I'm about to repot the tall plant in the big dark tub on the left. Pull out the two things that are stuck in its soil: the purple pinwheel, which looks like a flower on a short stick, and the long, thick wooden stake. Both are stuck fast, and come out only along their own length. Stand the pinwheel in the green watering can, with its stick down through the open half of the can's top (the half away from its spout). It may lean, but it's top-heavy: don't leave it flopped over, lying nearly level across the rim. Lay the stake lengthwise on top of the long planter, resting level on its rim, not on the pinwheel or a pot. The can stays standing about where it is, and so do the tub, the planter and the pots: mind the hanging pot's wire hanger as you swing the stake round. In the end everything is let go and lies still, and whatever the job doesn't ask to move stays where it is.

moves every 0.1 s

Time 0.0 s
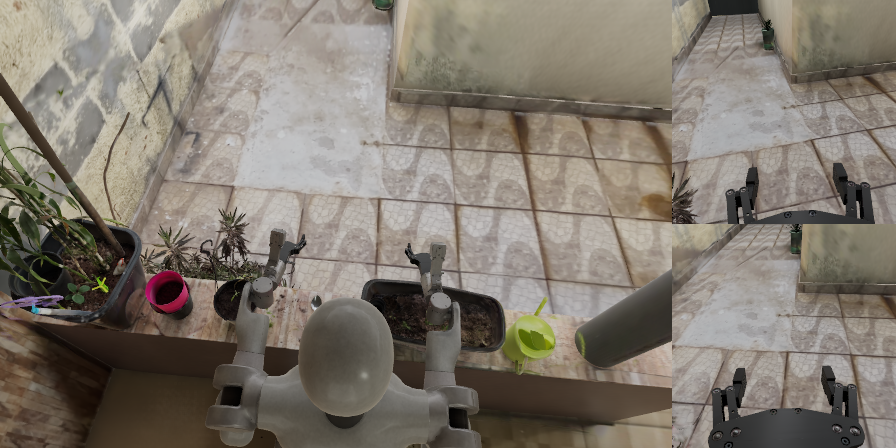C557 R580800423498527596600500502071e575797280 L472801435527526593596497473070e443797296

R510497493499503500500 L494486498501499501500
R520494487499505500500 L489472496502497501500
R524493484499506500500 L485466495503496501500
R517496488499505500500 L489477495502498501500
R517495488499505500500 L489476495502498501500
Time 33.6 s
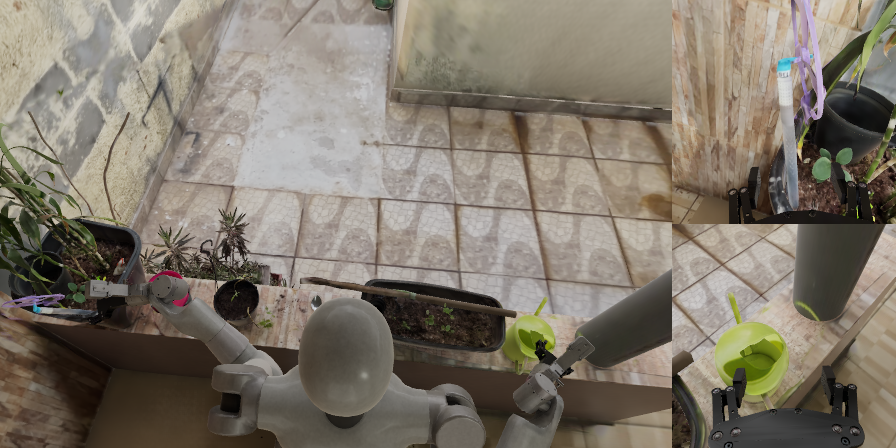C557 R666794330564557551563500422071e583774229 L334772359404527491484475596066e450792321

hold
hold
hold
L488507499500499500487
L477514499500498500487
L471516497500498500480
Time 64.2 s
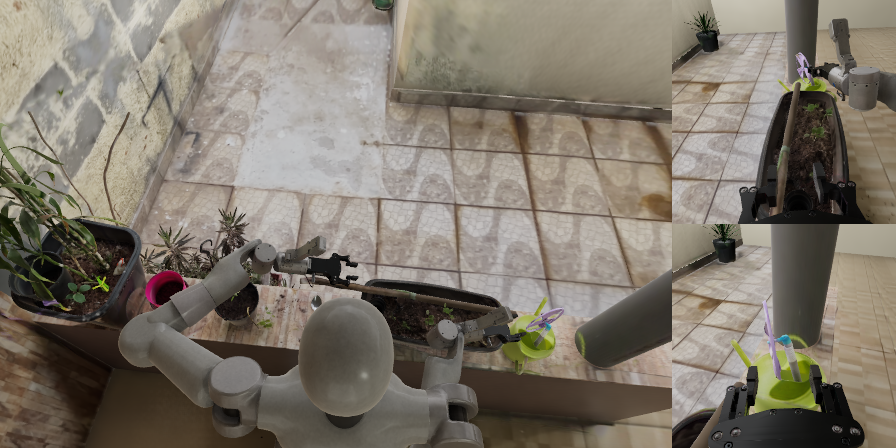C557 R646797352596521517518497402049e563796263 L522767383597526499499500400034e398745333

hold
hold
hold
hold
hold
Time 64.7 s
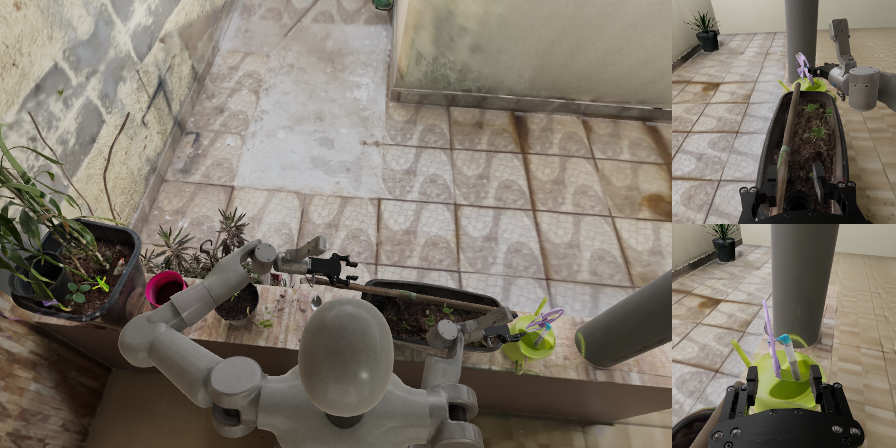C557 R645797352596521517518497402049e563796263 L522767383597526499499500400034e398745333

hold
hold
hold
hold
hold
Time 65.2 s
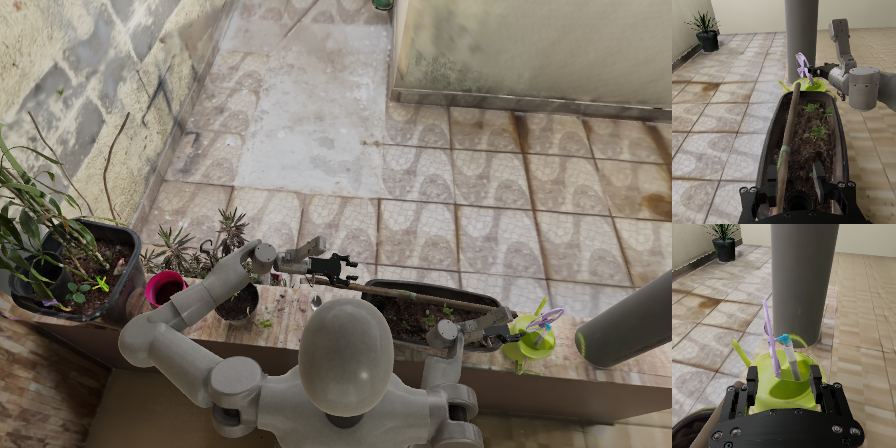C557 R645797352596521517518497402049e563796263 L522767383597526499499500400034e398745333

done
